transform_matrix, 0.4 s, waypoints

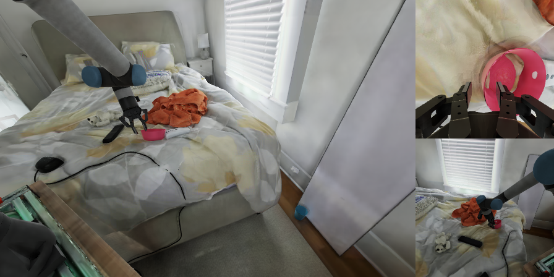R 498 294 58, -15 -38 -91, 79 -60 12, 36. Camera 126 -375 452, 66 48 -58, 53 -84 -8
matrix: 0.590 0.793 -0.154 0.498 0.705 -0.598 -0.380 0.294 -0.393 0.116 -0.912 0.058; gripper: 0.036

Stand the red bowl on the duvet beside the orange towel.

matrix: 0.587 0.794 -0.159 0.497 0.704 -0.598 -0.384 0.286 -0.400 0.113 -0.909 0.038; gripper: 0.000
